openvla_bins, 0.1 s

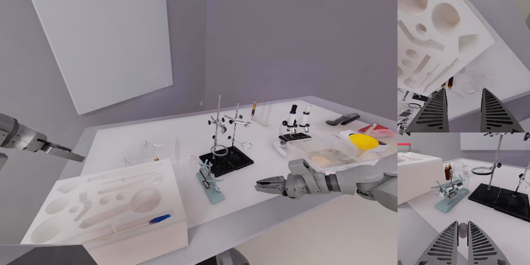R 260 229 690, -71 26 65, 52 -43 74, 21. L -451 79 575, 31 42 86, -87 -25 43, 80. Base. Camera 636, 0 -87 -50

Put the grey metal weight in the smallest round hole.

121 122 124 128 127 127 32 128 128 128 128 128 128 169 128 128 128
